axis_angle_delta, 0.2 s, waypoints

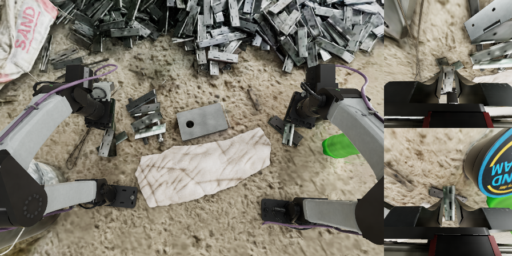R 296 -306 48, 26 -12 -96, -29 -96 4, 31. L 231 335 52, 13 -3 -99, 1 -100 3, 32. Camera 57 -3 716, 28 6 -96, 8 -100 -4

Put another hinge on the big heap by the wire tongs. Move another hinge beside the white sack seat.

right position: 1.3 0.2 -0.8; rotation: 0.22 -0.62 0.75 6.1; gripper: 5.0
left position: 0.4 0.9 -1.6; rotation: 0.54 -0.12 -0.83 4.9; gripper: 5.1
